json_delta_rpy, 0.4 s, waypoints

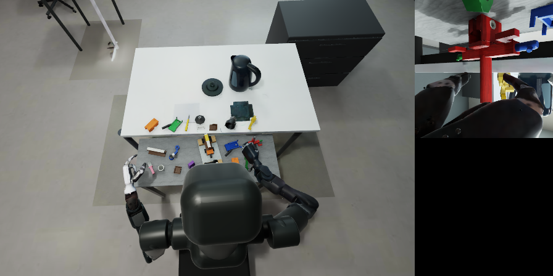R 459 -239 5, 82 -43 -39, 47 88 1, 45, tips 0 94 169, -4 159 182, -10 98 117, -31 99 119, -48 100 120. L 331 376 161, 71 -70 1, 64 65 42, 51, tips -8 103 160, -6 176 167, 8 110 110, 33 113 109, 41 114 111. Camera 40 24 1092, 40 1 -92, -2 -100 -2

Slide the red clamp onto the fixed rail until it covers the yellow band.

{"right": {"position": {"x": 9.6, "y": 0.3, "z": -5.0}, "rotation": {"roll": -0.1, "pitch": -0.2, "yaw": -0.4}, "grip": 0.47, "thumb": {"thumb_x": 0.0, "thumb_y": 0.3, "thumb_z": -0.1}, "index": {"index_x": 0.0, "index_y": 0.4, "index_z": 0.0}}, "left": {"position": {"x": 0.0, "y": 0.3, "z": 0.0}, "grip": 0.55, "thumb": {"thumb_x": -0.1, "thumb_y": -0.6, "thumb_z": 0.1}}}
